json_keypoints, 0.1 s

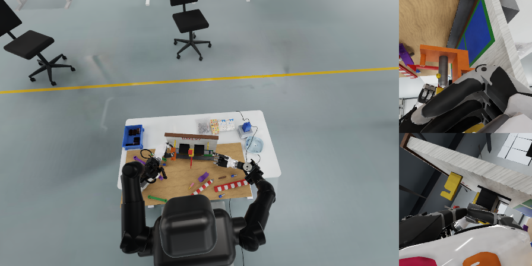R 476 -120 200, 35 80 48, 46 30 -84, 0, tips -23 132 184, -25 158 191, -32 130 140, -50 131 137, -69 135 136. L 499 141 205, 25 -69 -68, 96 24 12, 31, tips 26 122 190, 26 173 196, 33 132 138, 50 134 137, 68 137 134. Camera 8 -25 1314, 49 -1 -87, -2 -100 0
{"right": {"points": [433.8, -216.8, 142.7, 471.5, -123.3, 208.5, 480.7, -117.3, 191.8], "thumb": [-23.2, 132.4, 184.5], "index": [-24.7, 157.8, 190.9], "middle": [-32.5, 129.8, 140.0], "ring": [-50.0, 130.8, 137.4], "little": [-69.3, 135.4, 136.0]}, "left": {"points": [468.4, 224.0, 285.9, 523.7, 147.1, 207.8, 474.1, 134.7, 201.8], "thumb": [25.7, 121.7, 190.0], "index": [26.3, 173.2, 195.6], "middle": [32.8, 132.1, 138.5], "ring": [49.8, 134.0, 136.9], "little": [68.3, 136.7, 134.5]}}

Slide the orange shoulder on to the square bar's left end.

{"right": {"points": [433.8, -216.9, 142.7, 471.5, -123.3, 208.5, 480.7, -117.4, 191.8], "thumb": [-23.2, 132.0, 184.7], "index": [-24.6, 157.3, 190.7]}, "left": {"points": [468.1, 217.5, 285.9, 507.7, 136.5, 206.0, 488.5, 131.8, 203.7], "thumb": [25.0, 121.2, 190.3], "index": [26.3, 172.8, 195.5]}}
